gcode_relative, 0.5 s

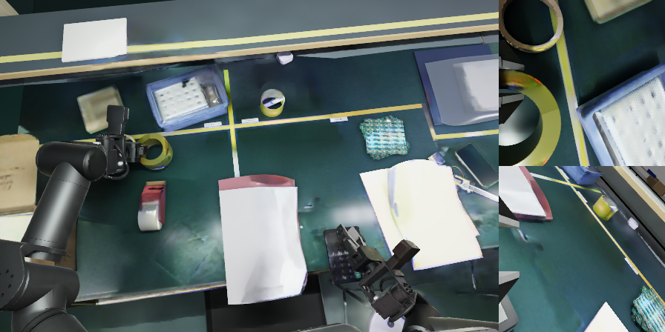R 252 -249 87, 84 19 -51, -17 -79 -58, 46. L 586 354 87, 41 -9 -91, -21 -98 0, 24. Camera 217 43 960, 29 -4 -95, -12 -99 0

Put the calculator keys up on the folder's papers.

T1 G91 G1 X-72.8 Y-0.6 Z0.9 A29.2 B-15.0 C-11.7 S46.4
T2 G91 G1 X0.0 Y0.0 Z0.0 A0.0 B0.0 C0.0 S0.0
